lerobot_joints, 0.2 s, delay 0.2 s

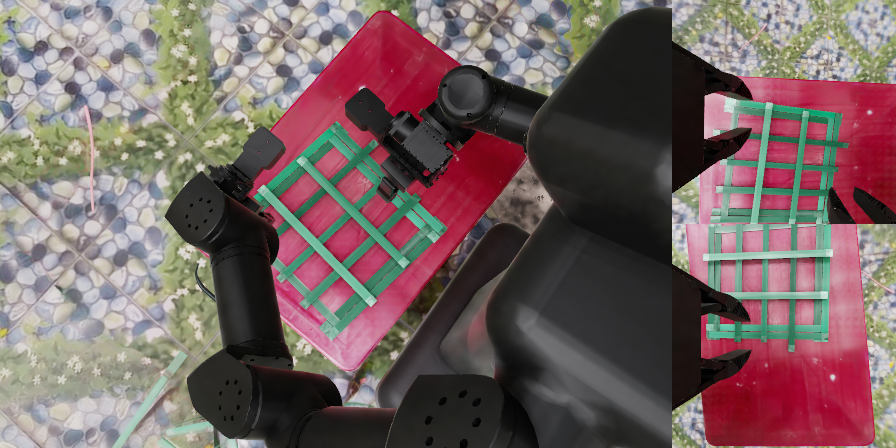R joints 4 -1 13 -94 -71 68 -70, 268 -90 50, 5 -1 -100, -14 -99 0, 50. L joints -40 22 -66 -65 -19 28 -58, 442 98 50, -1 -23 -97, -100 8 0, 50. Camera 141 264 1278, 14 -18 -97, -81 -59 0
{"right_j1.pos": 4.0, "right_j2.pos": -0.7, "right_j3.pos": 13.0, "right_j4.pos": -94.1, "right_j5.pos": -70.9, "right_j6.pos": 68.1, "right_j7.pos": -70.1, "right_grip.pos": 53, "left_j1.pos": -39.9, "left_j2.pos": 22.1, "left_j3.pos": -66.0, "left_j4.pos": -65.3, "left_j5.pos": -18.7, "left_j6.pos": 27.5, "left_j7.pos": -57.6, "left_grip.pos": 53}

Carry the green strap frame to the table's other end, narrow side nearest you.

{"right_j1.pos": -0.4, "right_j2.pos": -3.0, "right_j3.pos": 17.6, "right_j4.pos": -87.4, "right_j5.pos": -78.0, "right_j6.pos": 63.3, "right_j7.pos": -72.6, "right_grip.pos": 53, "left_j1.pos": -43.9, "left_j2.pos": 16.6, "left_j3.pos": -69.5, "left_j4.pos": -54.4, "left_j5.pos": -20.7, "left_j6.pos": 21.2, "left_j7.pos": -58.2, "left_grip.pos": 52}
